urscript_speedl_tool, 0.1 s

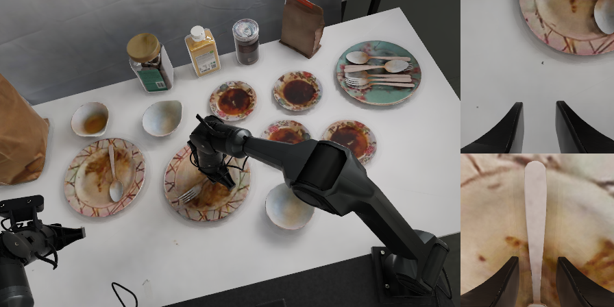R -152 818 331, -16 99 -1, 64 9 -76, 29. L -461 668 152, -26 90 36, 96 20 21, 23. Camera 838, -11 90 43, 99 12 0

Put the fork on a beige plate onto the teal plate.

speedl(in_tool([0.000, 0.000, 0.000, 0.00, 0.00, 0.00]), a=5) # right
rq_move(189) # right
speedl(in_tool([0.000, 0.000, 0.000, 0.00, 0.00, 0.00]), a=5) # left
rq_move(195) # left
